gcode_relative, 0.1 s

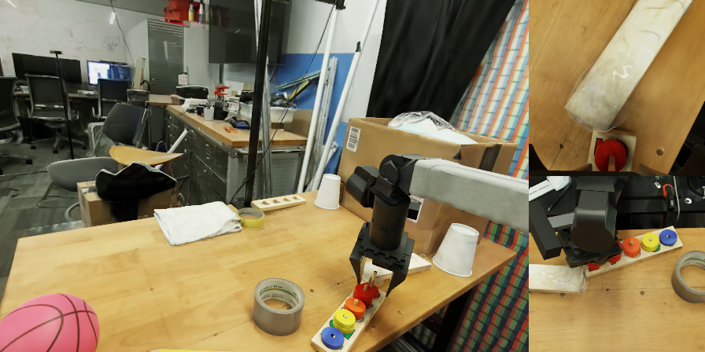R 416 -55 40, 13 -30 -95, -88 -47 3, 51. Camera 139 409 409, 80 -51 -32, -51 -85 10

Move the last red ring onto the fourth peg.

G91 G1 X0.0 Y0.3 Z-3.2 A-0.1 B0.6 C0.0 S51.2
